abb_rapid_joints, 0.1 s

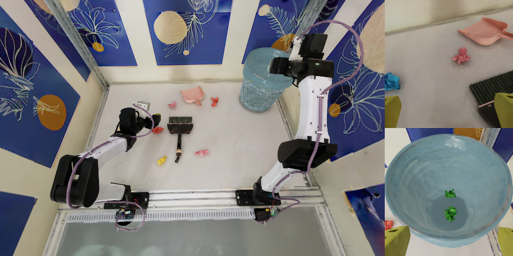R joints -12 100 120 -57 0 0, 461 -403 369, 78 -17 -60, -21 -98 1, 77. L joints -10 79 36 18 9 4, 401 209 145, 85 -30 -44, -33 -95 1, 83. Camera -108 -5 846, 51 0 -86, -2 -100 -1
T_ROB_R: MoveAbsJ [-12.3,99.8,120.1,-57.1,-0.2,0.5], vmax, fine, tool0;
T_ROB_R: g_MoveTo 76.6;
T_ROB_L: MoveAbsJ [-9.7,79.3,35.9,18.5,8.6,3.7], vmax, fine, tool0;
T_ROB_L: g_MoveTo 83.2;

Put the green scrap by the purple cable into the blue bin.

T_ROB_R: MoveAbsJ [-12.3,99.9,119.9,-56.3,-0.1,0.5], vmax, fine, tool0;
T_ROB_R: g_MoveTo 77.8;
T_ROB_L: g_MoveTo 82.3;
